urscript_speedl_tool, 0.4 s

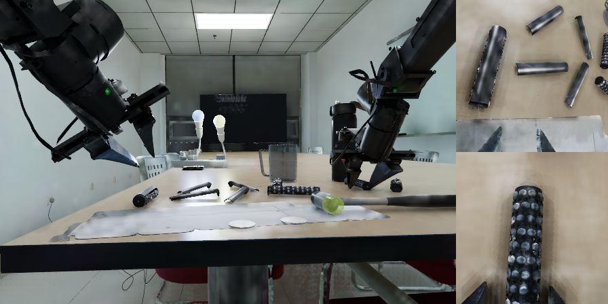R 295 84 645, -4 83 56, 100 3 2, 40. L -130 14 445, 30 64 71, 83 -54 13, 22. Camera 97, 0 2 100, 100 1 0

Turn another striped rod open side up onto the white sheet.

speedl(in_tool([-0.002, 0.000, 0.000, -0.01, -0.01, 0.00]), a=5) # right
rq_move(140) # right
speedl(in_tool([0.015, 0.033, -0.015, -0.56, -0.11, -0.43]), a=5) # left
rq_move(165) # left
